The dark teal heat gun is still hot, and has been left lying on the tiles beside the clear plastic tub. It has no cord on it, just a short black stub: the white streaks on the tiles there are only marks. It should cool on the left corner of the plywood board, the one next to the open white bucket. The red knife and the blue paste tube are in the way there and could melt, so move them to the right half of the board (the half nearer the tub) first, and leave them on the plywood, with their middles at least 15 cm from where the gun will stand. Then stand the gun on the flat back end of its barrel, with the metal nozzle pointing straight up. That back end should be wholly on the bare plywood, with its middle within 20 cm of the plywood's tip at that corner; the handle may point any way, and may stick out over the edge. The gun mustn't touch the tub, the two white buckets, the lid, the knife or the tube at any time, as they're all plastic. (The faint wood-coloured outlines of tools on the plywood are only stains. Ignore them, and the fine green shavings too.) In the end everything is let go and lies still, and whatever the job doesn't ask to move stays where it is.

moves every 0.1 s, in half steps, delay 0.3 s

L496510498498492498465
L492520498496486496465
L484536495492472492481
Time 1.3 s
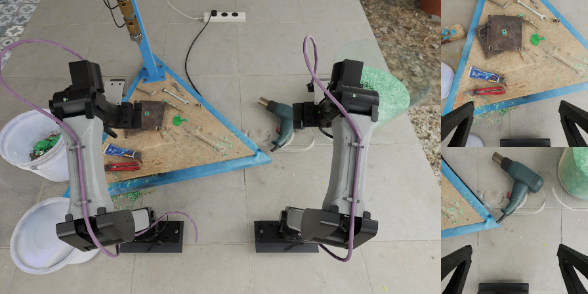C563 R566659358494590544600504505090 L431657351495588547600502507090

L478546495492460490500
L468558495491446488500
L460568496489434486500
L454570496491426488500
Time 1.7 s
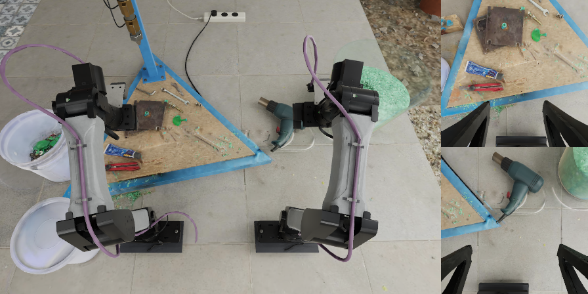C563 R566659358494590544600504505090 L431662350495591542599500513055

L452570498494422490500
L452574500494420492500
L450576500494418492500
L448580500492416494500
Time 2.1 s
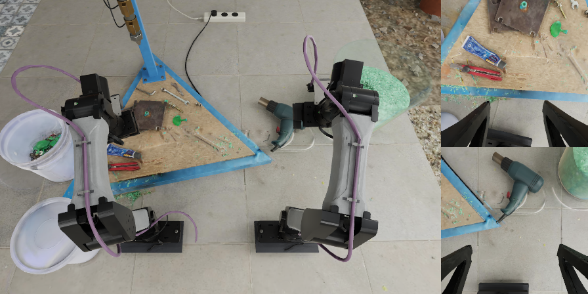C563 R566659358494590544600504505090 L427674347490595531591496541055

L448580498494416496500
L448580498494416500500
L448580494494416502500
L446582494494416506500
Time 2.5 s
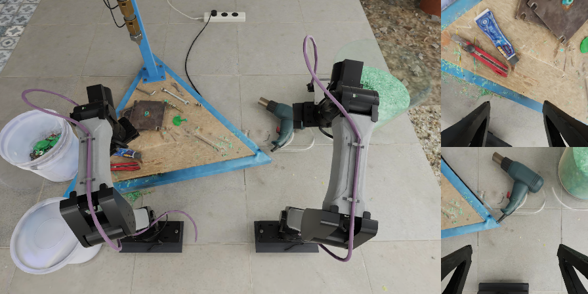C563 R566659358494590544600504505090 L421687346485597519569497572055

L446584492494416508500
L450576494496422510500
L454566494499428512500
L460550496501440512500
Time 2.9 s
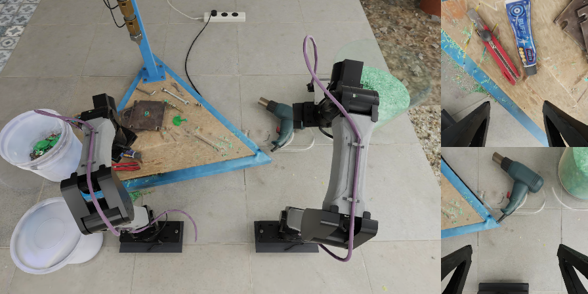C563 R566659358494590544600504505090 L416701345482598505537502593055

L464540494498450510500
L472528491498462510500
L478522491496472508500
L483514489496482506500
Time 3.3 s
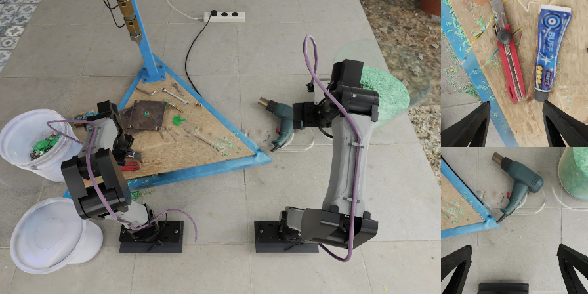C563 R566659358494590544600504505090 L410711345479598497507505600055

L485512489496486506500
L487508487494490504500
L489508484494492504500
L491506484492494504500
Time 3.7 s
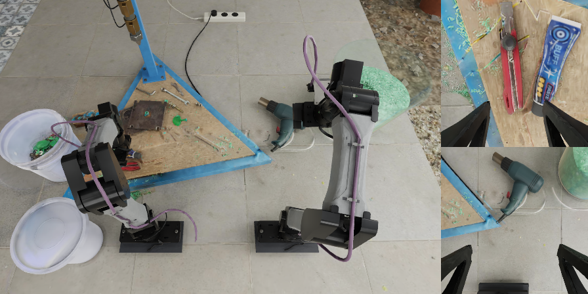C563 R566659358494590544600504505090 L408714346477597495495504600055

L491506484492496504500
L493506484492496504500
L493506484492496502500
L493506484492496502500
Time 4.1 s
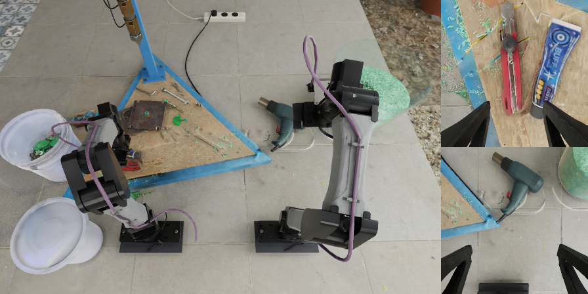C563 R566659358494590544600504505090 L408714346477597495492503600055

L493506484492496502500
L493506484494496502500
L493506484494496502500
L493506484492496502500
L493506484492496502500
L493506486494496502500
L493506484494496502500
L493506484492496502500
L493506484492496502500
L495504484492496502500
L495504484492496502500
L493504484492496502500
L493504486492498502500
L493504486494498502500
L493504486494498502500
L493504484492498502500
L493504484492498502500
L493504484492498502500
L491518484492496502500
L487532485492496502500
L481554485494496502500
L477566487496496502500
L476562493
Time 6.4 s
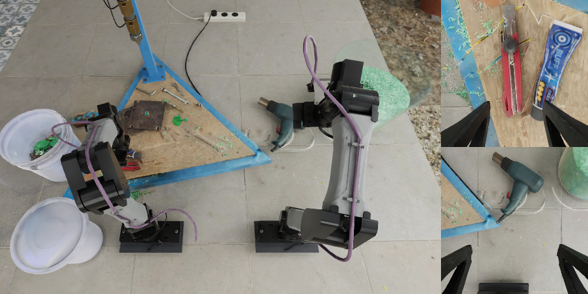C563 R566659358494590544600504505090 L407715345477597495492503600055

L478554501
L480542505
L482534505
L486526501
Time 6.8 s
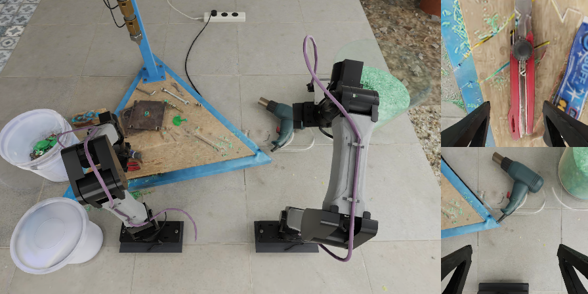C563 R566659358494590544600504505090 L405725342478597491488507599055

L488520499
L492514496
L494512494
L494512494
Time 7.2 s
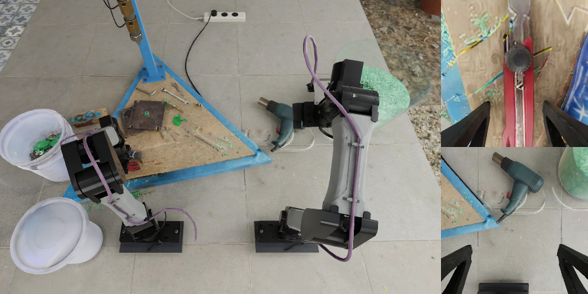C563 R566659358494590544600504505090 L403730344477597493489505599055

L494512494
L494512494
L494512494
L494512494
L494512494
L494512494
L494512494
L494512494496498502495
L494512494496500502495
L496512494496500502491
L496512494496500500491
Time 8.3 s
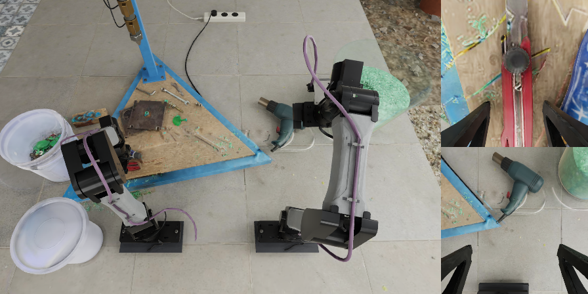C563 R566659358494590544600504505090 L403730344477597493489505599055

L498512494496500500491
L500514494496500500491
L500514494496500498491
L500512494496500498491
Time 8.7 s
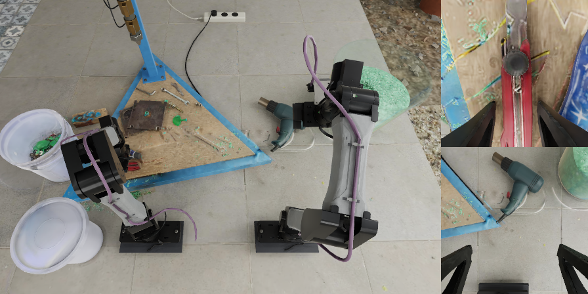C563 R566659358494590544600504505090 L402730344475597493489505599042

L502512494498500498491
L502512494498500498491
L502514494498500498495
L502514494498500498495
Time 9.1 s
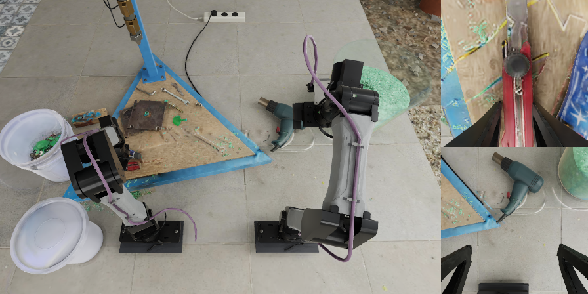C563 R566659358494590544600504505090 L402730344475596493489505599031

L504498494498500498495
L508482496498500498506
L512452497
L516422501
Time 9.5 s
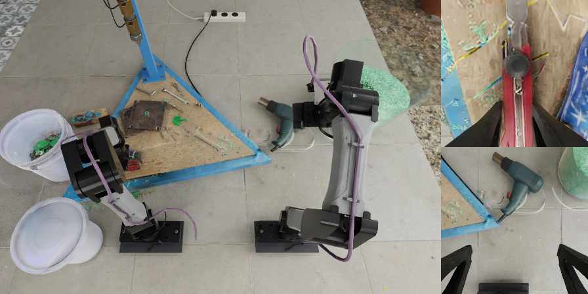C563 R566659358494590544600504505090 L402730344475596493489505599030

L541394518500508500500
L567382531502518500500
L610408539500534498500
L632438534496542498500
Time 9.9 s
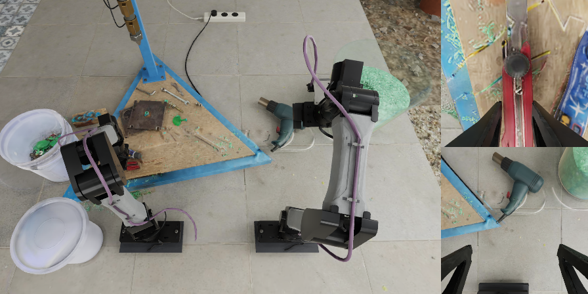C563 R566659358494590544600504505090 L403725344475597491489506599030

L648468535494548498500
L648480541496550500500
L646484551498550500500
L645492556498550500500
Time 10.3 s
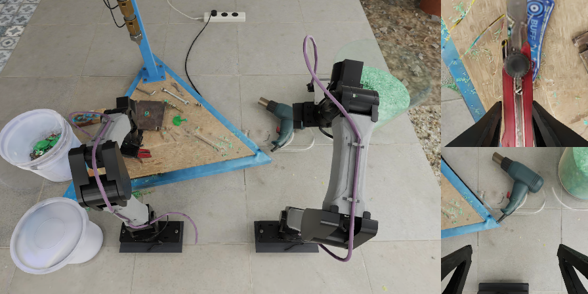C563 R566659358494590544600504505090 L420713352474597499511504599030

L643496558498550500500
L643498556498550500500
L630510552500548500500
L618524547498546500500
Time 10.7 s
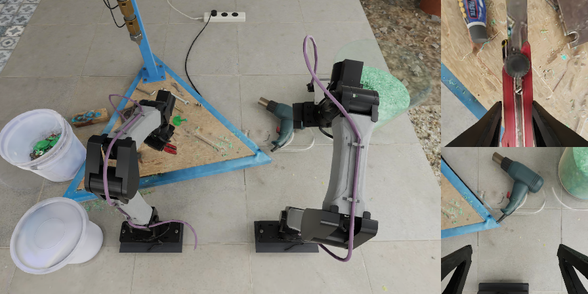C563 R566659358494590544600504505090 L446712360475597506541505591030

L584550532498534502500
L557566527500524500500
L531566519502514500500
L517562511504508498500
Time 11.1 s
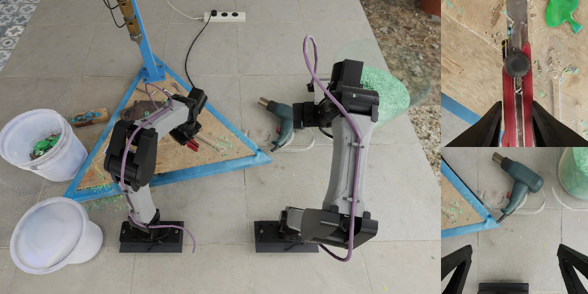C563 R566659358494590544600504505090 L466715367476597511562506578030

L510552506502506498500
L510544504
L510532504
L508524504
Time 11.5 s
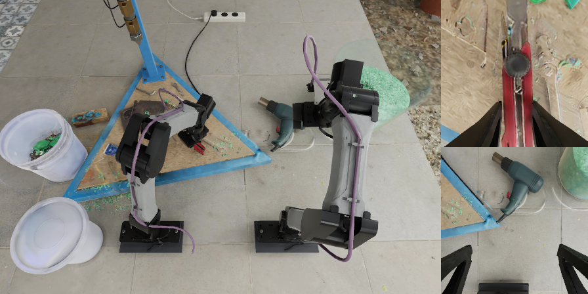C563 R566659358494590544600504505090 L470725369477597512567507574030

L508518500
L506514498
L506512494
L504510492
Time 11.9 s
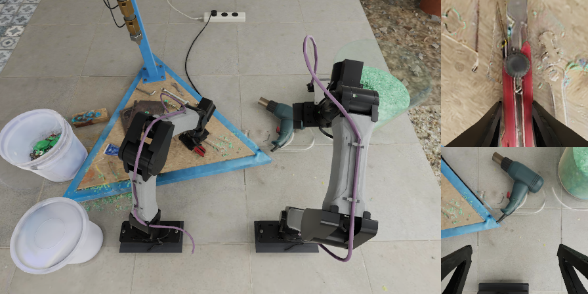C563 R566659358494590544600504505090 L471729370477597513567505574030

L504510492
L504510492
L504510492
L504510492
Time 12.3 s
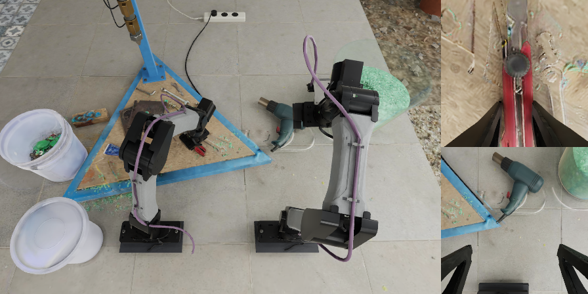C563 R566659358494590544600504505090 L471730371478596514567505574030

L504510492
L504510492
L504510492
L504510492
L502508492
L502508492
L502508492
L502508492496500500537
L502508492496500500537
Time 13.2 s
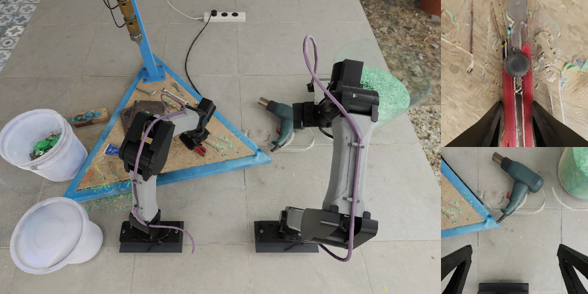C563 R566659358494590544600504505090 L471730371478596514568505573030

L502508494496500500521
L500508496
L500508496
L500508496
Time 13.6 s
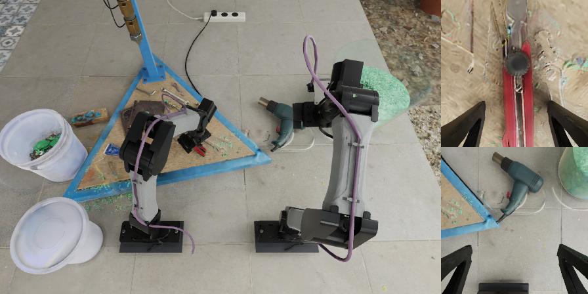C563 R566659358494590544600504505090 L471730370477596515568505573066

L500494496
L500478496
L500448496
L500420498
L470390495504488502500
L442366495512480505500
L395372481520464509500
L359390474523452515500
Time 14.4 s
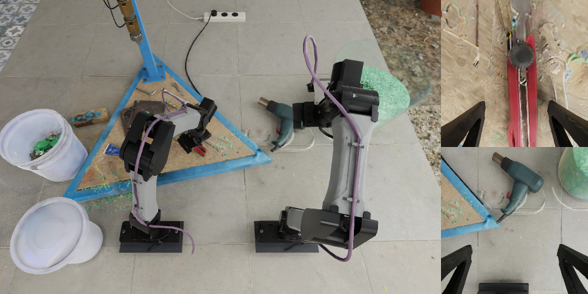C563 R566659358494590544600504505090 L472728368477597510569509572066

L328422464523442523500
L320446454519440527500
L322460458519442529500
L324462464521444529500
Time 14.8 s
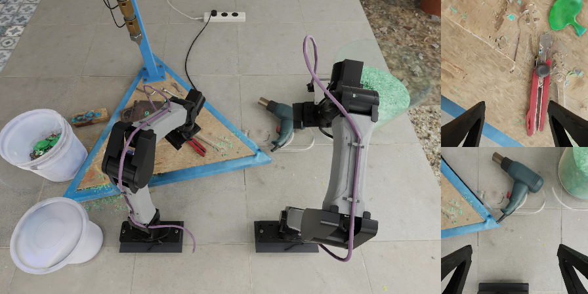C563 R566659358494590544600504505090 L459714365473596512559506581066

L343476479521452527500
L361490490521462523500
L394500505519474519500
L415504514519484515500
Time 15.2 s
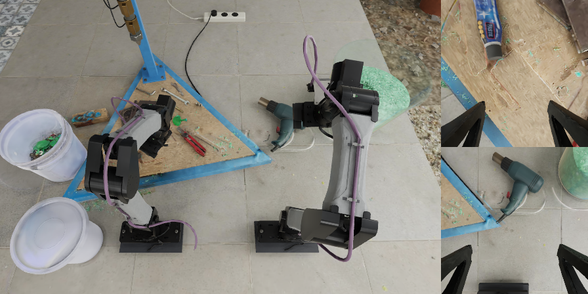C563 R566659358494590544600504505090 L433713356460592503533511594066

L439496521517492513500
L451496520515494513500
L461490516511496512500
L467484514511496512500
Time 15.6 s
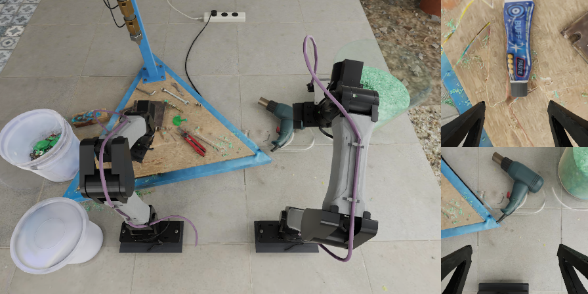C563 R566659358494590544600504505090 L418717354455590501520509598066

L470480509508494510500
L474480507508494510500
L474480505506494510500
L474480503506494510500
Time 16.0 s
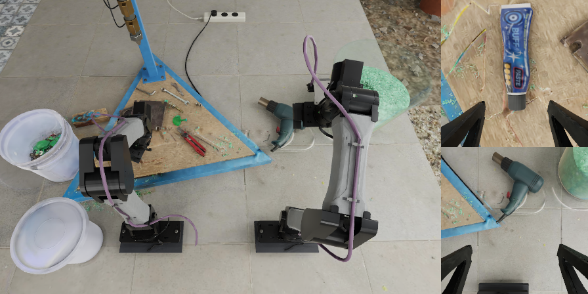C563 R566659358494590544600504505090 L416719356455589503520507598066

L474478503506494510500
L474478503506492510500
L476478503506492510500
L474478503506492510500
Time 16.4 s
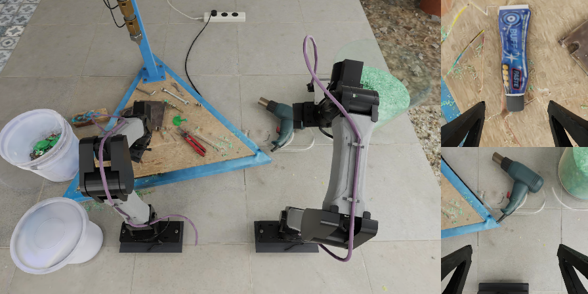C563 R566659358494590544600504505090 L416720356454589504521506598066

L476478503506492510500
L476478503506492510500
L476478503506492508500
L476478503506492508500
L476478503506492508500
L476478503506492508500
L476478503506492508500
L480478503506494508500
L486480507506496508500
L492482508506498506500
L494484508506498504500
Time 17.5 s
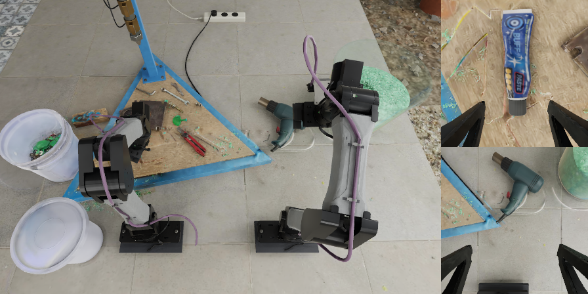C563 R566659358494590544600504505090 L414719356453588503519507598066

L496484508506498502500
L496484508506498502500
L498484508506498502500
L498484508506498502500
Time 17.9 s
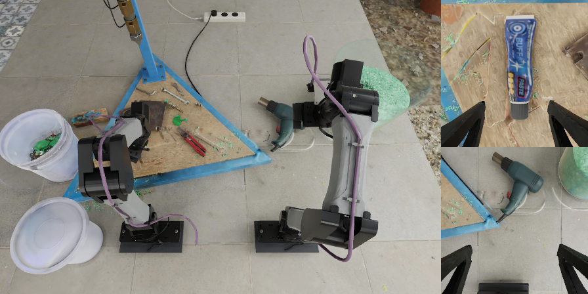C563 R566659358494590544600504505090 L413719355451587502518507598066

L498484508506498502500
L498484508506498502500
L490496510506498502500
L485510513506498502500
L475530515
L469550515
L470564509
L474566507
L480552509500506498500
L484542511502506498500
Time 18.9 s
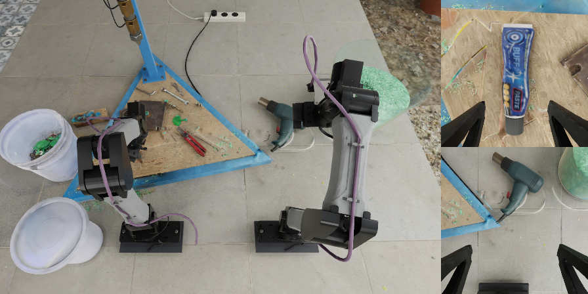C563 R566659358494590544600504505090 L409722357450587504515504599066

L490532508502506498500
L496530506500506498500
L502526502498506496500
L504524498498504496500
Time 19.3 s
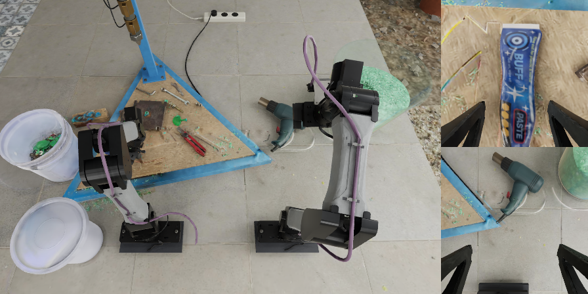C563 R566659358494590544600504505090 L404728358450586504515504599066

L504520496496504496500
L506520494496504496500
L506520492496504496500
L506520494496504496500
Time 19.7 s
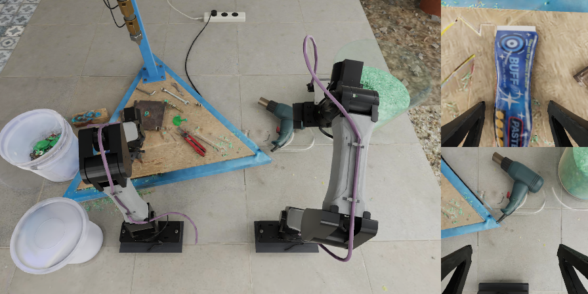C563 R566659358494590544600504505090 L404729360449586505516503599066

L506520492496504496500
L506518492496504496500
L506520492496504494500
L506518492496502494500
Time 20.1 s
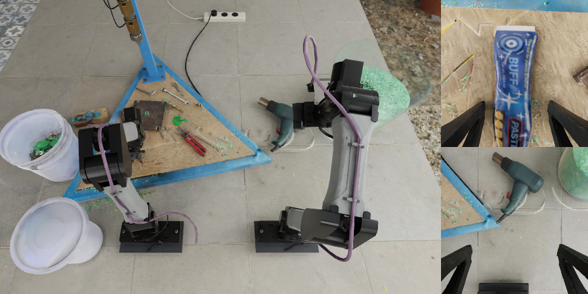C563 R566659358494590544600504505090 L404729360449586505516503599066

L506518494496502496500
L508518494496504496500
L508518494496504496500
L508518494496504494500
L508518494496504494500
L508518494496504496500
L508518494496504496500
L508518494496502494500
L508518494496504494500
L508518494496504496500
L508518494496504496500
L508518494496504494500
L508518494496504494500
L508518494496504496500
L508518494496504496500
L508518494496502494500
L508518494496502494500
L508518494496502496495
L508518494496504496495
L508518494496504494491
L508518494496504494491
L508518494496502494491
L508518494496502496491
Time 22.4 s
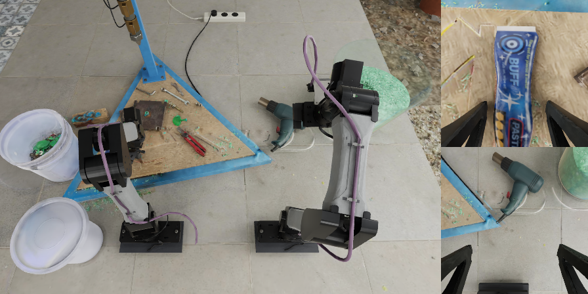C563 R566659358494590544600504505090 L403729360449586505516503599060

L508518494496504496491
L508518494496504494491
L508518494496502494491
L508518494496502494491
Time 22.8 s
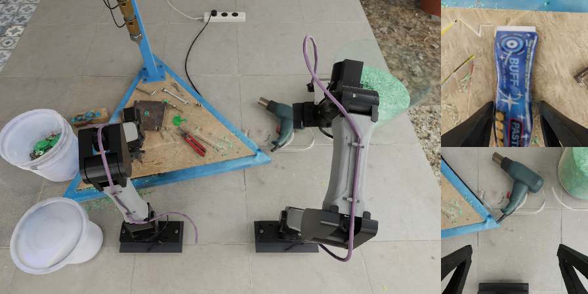C563 R566659358494590544600504505090 L403729360449586505516503599046

L508518494496502496491
L508518494496504496495
L508518494496504494495
L510504494496502494495
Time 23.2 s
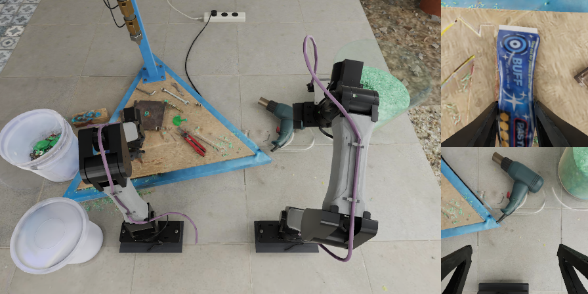C563 R566659358494590544600504505090 L403729359449586505516503599038

L512488495496502496506
L518458495496502494500
L522428501
L550400510502508496500
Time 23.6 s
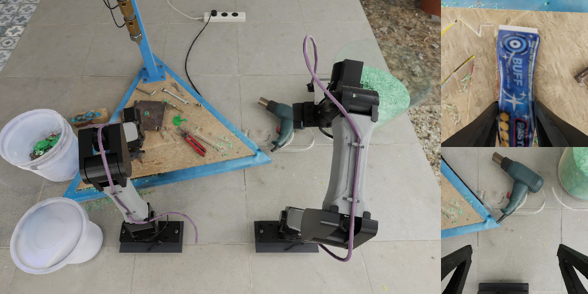C563 R566659358494590544600504505090 L403729359449586505516504599037

L581390520504514496500
L623418518500522496500
L645450513496524496500
L655480509494524498500
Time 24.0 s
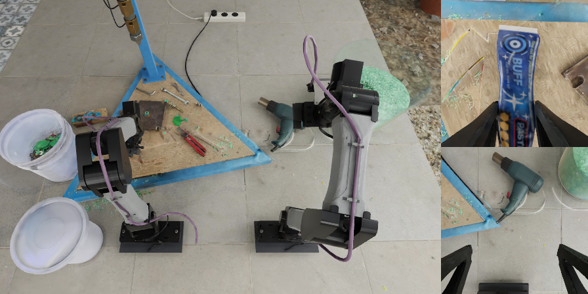C563 R566659358494590544600504505090 L407719360450586505518505598037

L657492511494524498500
L653498519496522500500
L653504521496522500500
L653504521498524502500
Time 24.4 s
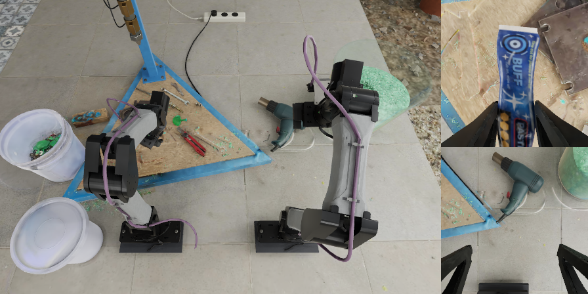C563 R566659358494590544600504505090 L431710365453587515535503594037

L651502521498524502500
L651504521498524504500
L647508523498524504500
L633522518496522504500
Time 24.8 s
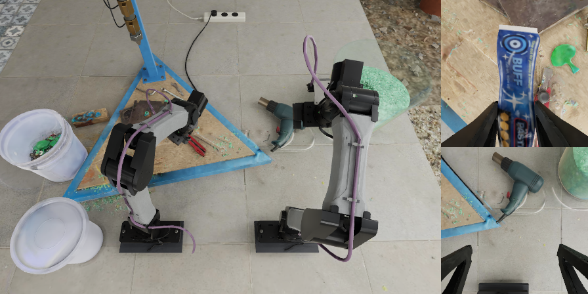C563 R566659358494590544600504505090 L458710370457587523551503586037

L621536515496522506500
L580560506496516506500
L552580502496510506500
L522582499498504504500
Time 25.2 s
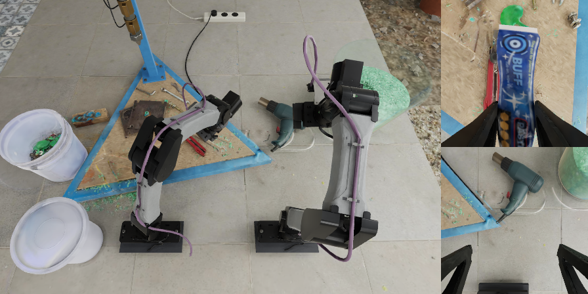C563 R566659358494590544600504505090 L481711375461587529562501578037

L510578502
L502568500
L500558500
L500546500
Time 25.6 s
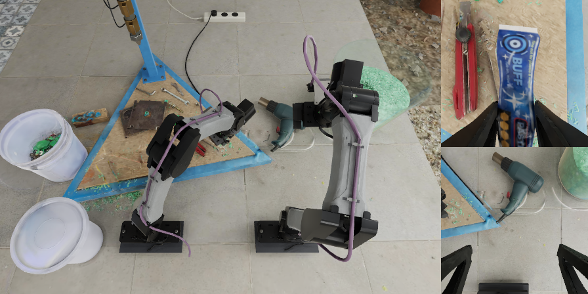C563 R566659358494590544600504505090 L493721376462587531568504573037

L500538498
L498530496
L496528494
L494526490496500506500
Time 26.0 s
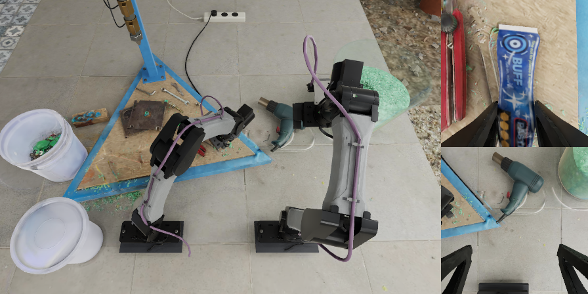C563 R566659358494590544600504505090 L493727376463587532568503573037

L494524490496500506500
L494524490496500506500
L494522490496500504500
L494520490496500504500
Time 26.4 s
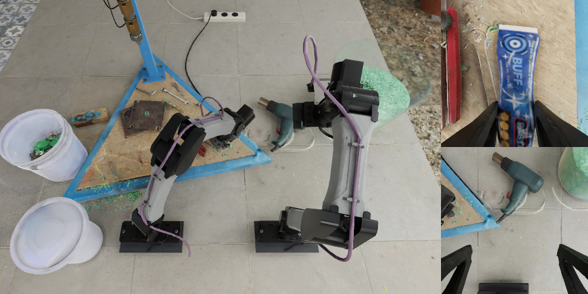C563 R566659358494590544600504505090 L493728377463587532568502573037

L494522490496500504500
L496522490496500506500
L496522490496500506500
L494520490496500506500
L494520490496500504500
L494518490496500504500
L496518490496500504500
L496518490496500504500
